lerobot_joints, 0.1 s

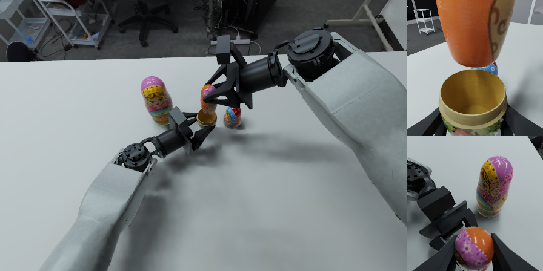R joints -18 -29 30 97 -4 -24 63, 542 -13 190, 8 84 -53, 100 -9 0, 33. L joints -4 11 -17 -85 4 -7 38, 540 -4 64, 56 -82 -13, -82 -56 -2, 49. Camera 254 -10 559, 44 3 -90, -1 -100 -3
{"right_j1.pos": -17.8, "right_j2.pos": -28.8, "right_j3.pos": 30.3, "right_j4.pos": 96.6, "right_j5.pos": -4.5, "right_j6.pos": -24.0, "right_j7.pos": 63.1, "right_grip.pos": 37, "left_j1.pos": -3.7, "left_j2.pos": 11.4, "left_j3.pos": -17.3, "left_j4.pos": -85.0, "left_j5.pos": 4.1, "left_j6.pos": -6.8, "left_j7.pos": 38.0, "left_grip.pos": 54}

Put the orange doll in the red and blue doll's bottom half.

{"right_j1.pos": -17.6, "right_j2.pos": -28.5, "right_j3.pos": 30.4, "right_j4.pos": 96.3, "right_j5.pos": -4.3, "right_j6.pos": -23.2, "right_j7.pos": 62.7, "right_grip.pos": 25, "left_j1.pos": -3.7, "left_j2.pos": 11.4, "left_j3.pos": -17.3, "left_j4.pos": -85.0, "left_j5.pos": 4.1, "left_j6.pos": -6.8, "left_j7.pos": 38.0, "left_grip.pos": 6}
